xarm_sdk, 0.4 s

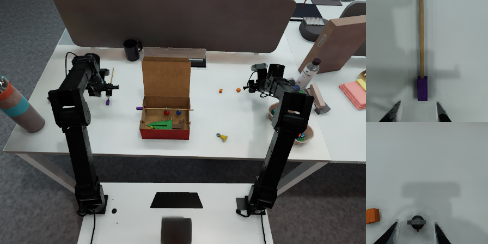R 568 -378 55, 68 13 -72, 19 -98 0, 33. L 480 353 55, 20 1 -98, 5 -100 0, 31. Camera -182 -1 871, 54 -2 -84, 0 -100 3
right.set_servo_cartesian([568.5, -377.6, 54.5, 179.9, -44.0, 11.0])
right.set_gripper_position(317)
left.set_servo_cartesian([480.3, 352.5, 54.8, -179.9, -11.3, 2.9])
left.set_gripper_position(298)

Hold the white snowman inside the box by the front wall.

right.set_servo_cartesian([578.0, -376.1, 43.6, 179.9, -44.0, 11.0])
right.set_gripper_position(325)
left.set_servo_cartesian([480.1, 352.5, 55.1, -179.8, -11.3, 2.9])
left.set_gripper_position(293)
